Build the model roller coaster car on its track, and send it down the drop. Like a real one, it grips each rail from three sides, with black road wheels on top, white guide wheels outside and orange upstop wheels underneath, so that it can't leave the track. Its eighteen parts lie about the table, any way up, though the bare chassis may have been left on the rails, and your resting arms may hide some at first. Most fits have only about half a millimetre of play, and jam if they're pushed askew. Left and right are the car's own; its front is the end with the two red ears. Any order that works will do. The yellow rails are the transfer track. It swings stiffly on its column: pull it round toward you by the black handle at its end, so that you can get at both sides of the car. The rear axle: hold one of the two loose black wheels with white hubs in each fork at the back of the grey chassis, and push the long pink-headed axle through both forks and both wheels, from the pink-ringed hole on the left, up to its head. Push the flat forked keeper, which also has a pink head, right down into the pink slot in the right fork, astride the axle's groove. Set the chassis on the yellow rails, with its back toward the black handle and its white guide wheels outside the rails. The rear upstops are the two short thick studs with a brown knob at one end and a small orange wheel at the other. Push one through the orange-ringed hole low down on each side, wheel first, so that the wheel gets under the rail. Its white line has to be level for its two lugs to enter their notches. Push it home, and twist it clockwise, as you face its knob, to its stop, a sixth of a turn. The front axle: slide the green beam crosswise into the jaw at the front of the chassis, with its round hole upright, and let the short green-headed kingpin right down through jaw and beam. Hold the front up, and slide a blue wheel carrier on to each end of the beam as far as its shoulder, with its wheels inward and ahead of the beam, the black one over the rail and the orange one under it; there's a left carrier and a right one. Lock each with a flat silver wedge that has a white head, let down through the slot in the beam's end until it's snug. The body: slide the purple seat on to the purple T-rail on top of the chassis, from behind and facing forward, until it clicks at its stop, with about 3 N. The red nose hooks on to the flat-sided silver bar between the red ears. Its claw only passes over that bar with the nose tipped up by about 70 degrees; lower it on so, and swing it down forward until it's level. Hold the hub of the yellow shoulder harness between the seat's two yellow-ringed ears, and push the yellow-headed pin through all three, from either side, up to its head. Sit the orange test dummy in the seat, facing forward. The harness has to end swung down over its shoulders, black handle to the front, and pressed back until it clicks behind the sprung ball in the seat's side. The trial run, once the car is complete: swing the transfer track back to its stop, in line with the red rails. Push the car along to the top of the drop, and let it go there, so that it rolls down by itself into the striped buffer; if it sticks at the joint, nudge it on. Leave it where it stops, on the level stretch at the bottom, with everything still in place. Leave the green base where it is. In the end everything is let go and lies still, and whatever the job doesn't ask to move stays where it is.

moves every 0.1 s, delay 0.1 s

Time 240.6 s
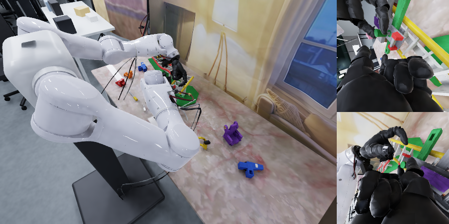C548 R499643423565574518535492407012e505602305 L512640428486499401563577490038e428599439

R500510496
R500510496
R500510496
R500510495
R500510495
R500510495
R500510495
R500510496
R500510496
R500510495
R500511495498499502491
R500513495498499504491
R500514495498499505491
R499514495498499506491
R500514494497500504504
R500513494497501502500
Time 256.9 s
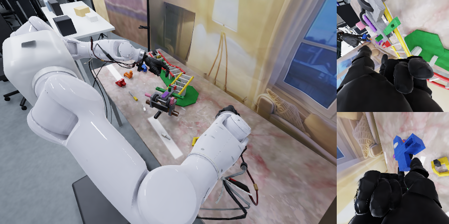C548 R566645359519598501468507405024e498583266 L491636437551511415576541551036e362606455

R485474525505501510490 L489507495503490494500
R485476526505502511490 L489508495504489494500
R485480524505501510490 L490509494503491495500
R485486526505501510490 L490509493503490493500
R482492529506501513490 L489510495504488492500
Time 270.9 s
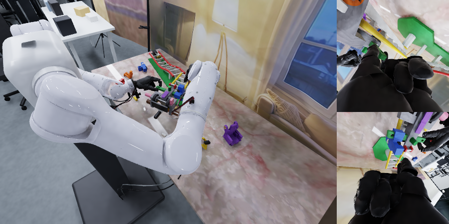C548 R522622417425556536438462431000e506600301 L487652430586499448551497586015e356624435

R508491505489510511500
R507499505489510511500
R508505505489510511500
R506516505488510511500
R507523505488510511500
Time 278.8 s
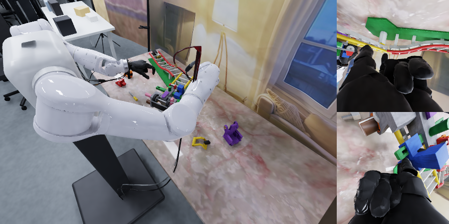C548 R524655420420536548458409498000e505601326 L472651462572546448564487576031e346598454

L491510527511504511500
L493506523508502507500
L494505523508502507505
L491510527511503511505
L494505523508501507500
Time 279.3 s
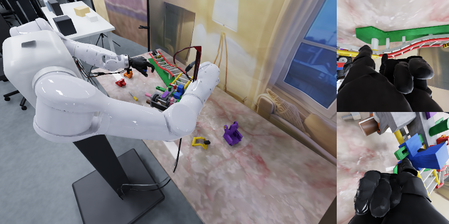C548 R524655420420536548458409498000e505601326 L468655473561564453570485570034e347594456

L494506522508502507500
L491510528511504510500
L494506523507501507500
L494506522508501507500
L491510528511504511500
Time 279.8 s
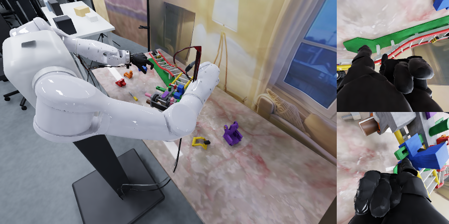C548 R524655420420536548458409498000e505601326 L465658485549579463575484565035e348592458

L494506522507502507500
L495505522508501506500
L492510527511503510500
L494507521507502508500
L495505521507502507500
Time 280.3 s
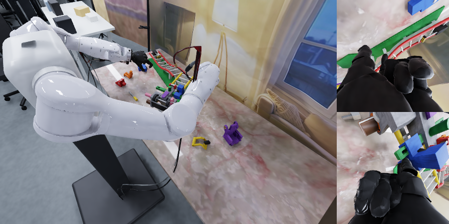C548 R524655420420536548458409498000e505601326 L461662497534591475580486558035e350592459

L492509527511503510500
L494507521507501507500
L495507520507502507500
L492510527511504511500
L494507521507501507500
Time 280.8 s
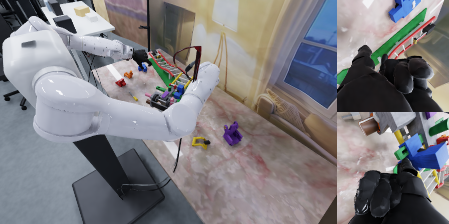C548 R524655420420536548458409498000e505601326 L458665509519598489585489552035e354593460

L495506521507501507500e508508499
L492510527511503511500
L494506521507501506500
L496505519506501505505
L494508520508503508505
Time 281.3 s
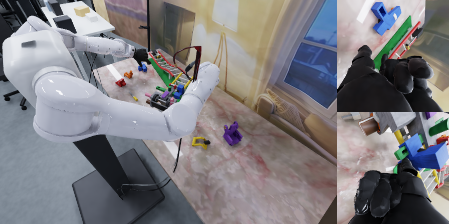C548 R524655420420536548458409498000e505601326 L454668520506600504588493547036e358596460

L494508520508502508500
L497504511504501504500
L498504508503501503500
L497504510504501504500
L497505510503501504500
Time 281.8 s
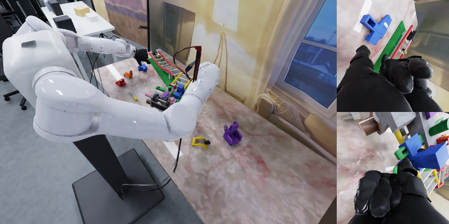C548 R524655420420536548458409498000e505601326 L452671528497599515590497544039e361597461

L498504508503501504500
L498504507503501503500
L498504506502501503500
L498503507502501503500
L499503506503501503500
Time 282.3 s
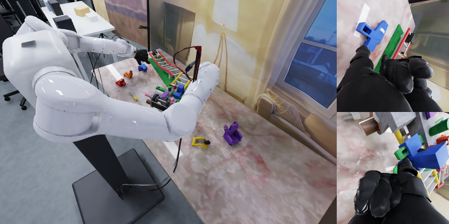C548 R524655420420536548458409498000e505601326 L451672532491598520591499542039e364598461

L499503504
L500502501
hold
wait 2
L499512502
L498521504
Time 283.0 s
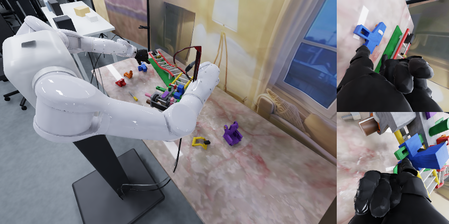C548 R524655420420536548458409498000e505601326 L451673534490597522591500542039e365598461

L497523504
L498512502
L499509502
L499510503
L499511502
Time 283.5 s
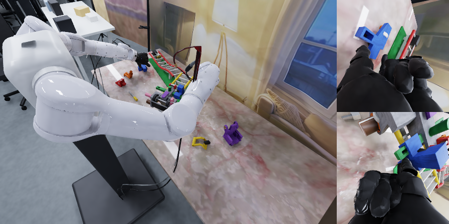C548 R524655420420536548458409498000e505601326 L450681535490597522591500541039e370602460

L499509502
L500506502
L499506502500499500495
L499507502500499500495
L499508501
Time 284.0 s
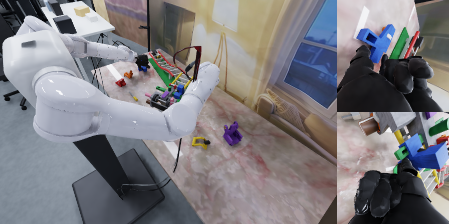C548 R524655420420536548458409498000e505601326 L449685536489597522591500542038e372603459

L499505501
L500502501500500500477
L501500500500500500477
L500500500500500500492
L500500500500500500492
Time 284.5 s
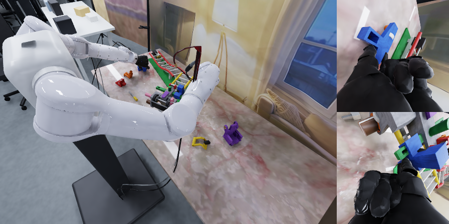C548 R524655420420536548458409498000e505600325 L449686537489597522591501542023e372604459

L501500500500500500492
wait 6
R507486499506497496517 L502487494498500498490
R513471499512493491517 L503474487496499496490
R515465498514493490524 L507474479493497492490
R512467498513493491515 L510483470490496490490
R507480499508496494507 L507492476493498493490
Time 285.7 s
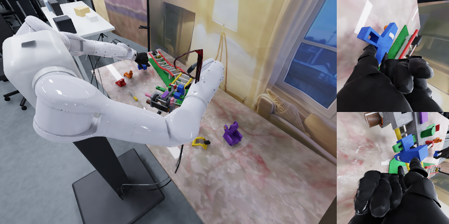C548 R529644419420538547449416480023e506600319 L452679530496599513589497546023e366601460

R504484500508496494510 L506491477493498493490
R501482501511493492509 L507488473490496491490
R502486500508495494500 L506490479493497493490
R498489501508495494506 L506491478494497493490
R495489503511494492506 L507489472491496490490
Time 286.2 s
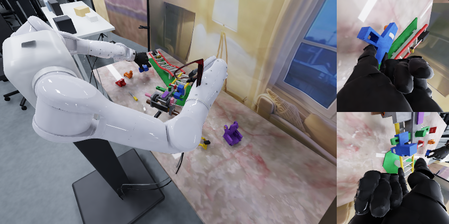C548 R531635420421541545442428463035e507600313 L455674518510600499585492552023e359599459

R496492502508496494500 L506491477493498493490
R494494502508495494500 L505491478493498493490
R493491504511493492500 L508488473490496490490
R495495501508496494500 L506491478493497493490
R495495501508496494500 L506491477493497493490
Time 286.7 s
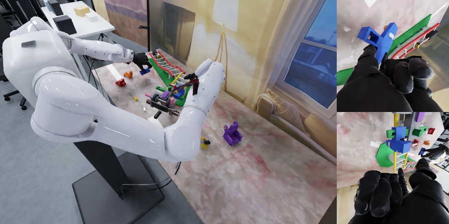C548 R528630421422543545438444445039e506602308 L459669505525595484580488559023e354597458

R494493503511494492500 L508488472490496491490
R495495502508495494500 L507491477493498493490
R495497501507495494500 L506491477493498493490
R495494502510494491500 L507488472490496490490
R495496501508496494500 L506491477493497493490
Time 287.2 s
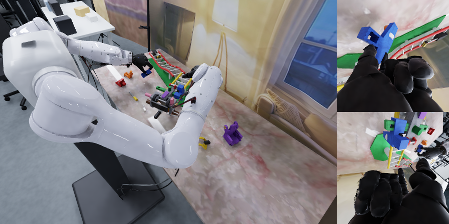C548 R526626423423546545438463431039e504604304 L463665493540587472574487566023e350597457

R496501498508495494500 L506492477493497493490
R496503497511494492500 L508488472490496490490
R497504497507496495500 L506491476493498493490
R497509494507495494500 L506491477493498493490e494506493
R498512491511494491500 L509488472490496490490e494509491
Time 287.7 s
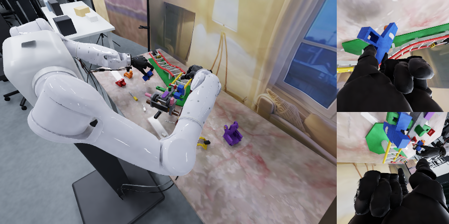C548 R523626422424548545442483421039e502607300 L466660480553576463568487572023e347597455

R500514491507496495500 L507491476492497492490
R500516490507496495500 L506492476493497493490
R500516489510494492500 L508488472491496491490
R500517490506496495500 L507491474492498493490
R500509496e495506499 L507491476492497492490
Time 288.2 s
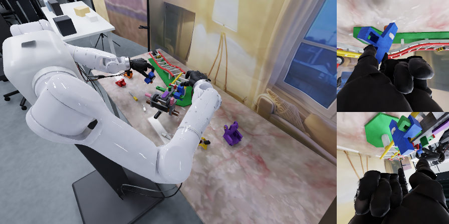C548 R523632418427550546449505414039e499609296 L470655468566561456562489578023e345601451

R499503499 L509488472490495490490
L507491475492498493490
L506491477493498493490
L507490478492496491490
L507491475491497492490
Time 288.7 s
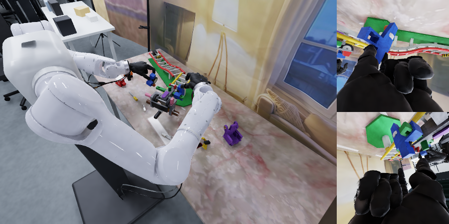C548 R523633417427550546449505414039e498611296 L474650455578542453555492583023e345607447

L503495486495498496490
L503494490497499497490
L503494489496498496490
L504494488496498496490
L503496490497499497490
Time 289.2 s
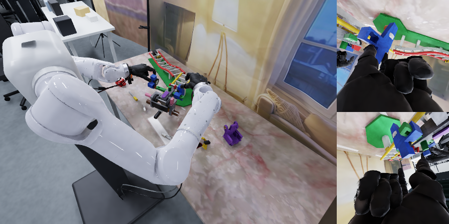C548 R523633417427550546450505414039e498611296 L476648449581534453552495585023e345611443

L502497491497499497490
L501497491497499497490
L501498491497499498490
L502497492497499498490
L502497493498500498490
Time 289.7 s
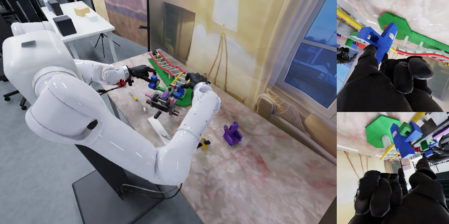C548 R523633417427550546450505414039e498611296 L477647445584528453550497587023e345614440

L501498496
L500499498
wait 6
R496509502
R493515504
R492518505
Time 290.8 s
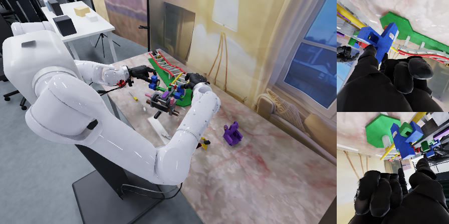C548 R522635418427550546450506414039e498611296 L477646444584526453550497587023e345614440

R494515504
R495511502
R496510501500501501494
R497509502500501500494
R497509502
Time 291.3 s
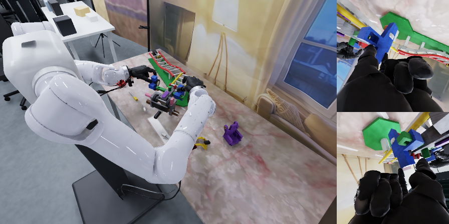C548 R519640419427550546449506414037e496614298 L477646444584526453550497587023e345614440

R497508502
R499507501
R500504500499500501477
R500502500499500501477
R500502500499500500491
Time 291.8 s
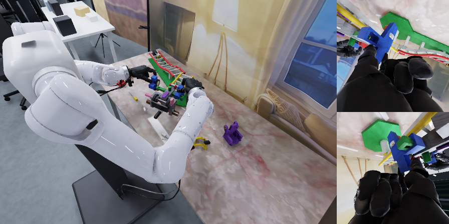C548 R518643420427550546449506414024e496615298 L477646444584526453550497587023e345614440

R500502500500500500491
R500502500500500500491
hold
hold
R499499499501500499490
R499497498504500498490
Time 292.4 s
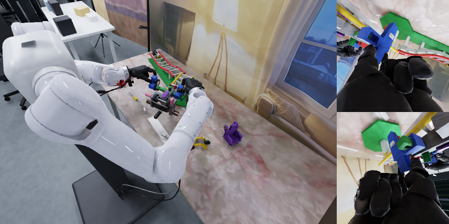C548 R518643420427550547449506414024e496615298 L477646444584526453550497587023e345614440

R499497498503500499490
hold
hold
hold
L502501500
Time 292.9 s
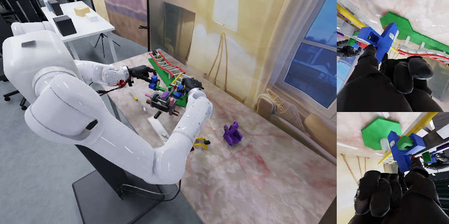C548 R518642420428550548449509414024e495615298 L477646444584526453550497587023e345615440

L504501499500501499490
L506501499
L506502500501501499490
L504502500
L501502500
L502501498
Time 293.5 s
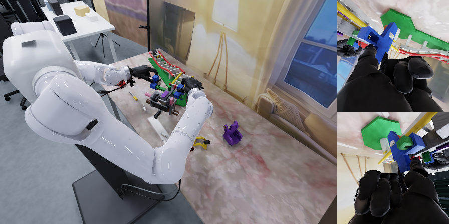C548 R518642420428550548449509414024e495615297 L479646444584525452551496586023e347616439

L504501497
L504502497
L504502497
L505502496
L506501495
